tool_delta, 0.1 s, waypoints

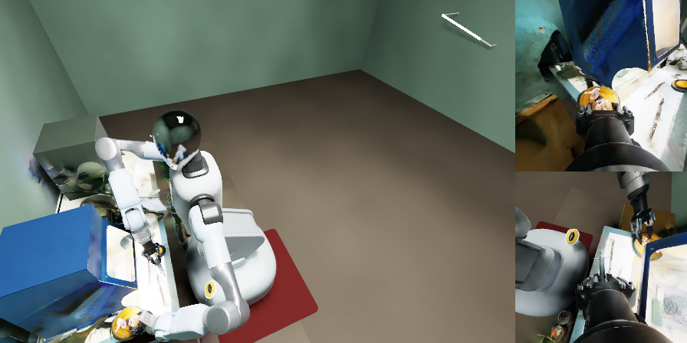R -523 1261 636, 20 95 -25, -78 0 -62, 22. L -588 1332 387, -75 61 25, 32 0 95, 56. Camera 1366, 0 68 73, 100 0 0

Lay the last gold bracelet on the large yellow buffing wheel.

R501500501500500500478 L504501491499499501501
